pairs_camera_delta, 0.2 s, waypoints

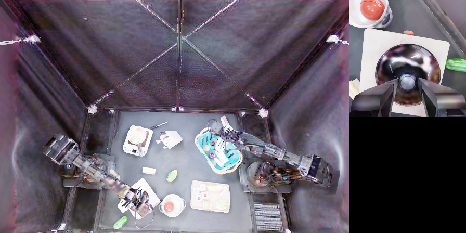R 205 125 1116, -49 10 87, -52 77 -38, 45. L -191 422 1033, 10 52 85, -67 67 -33, 28. Camera 1256, 0 -44 -90

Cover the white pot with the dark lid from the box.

R: position x=+0 y=+0 z=+0 grip=+1 | L: position x=+1 y=-8 z=-16 rotation rx=+0.1 ry=-0.1 rz=+0.1 grip=-28
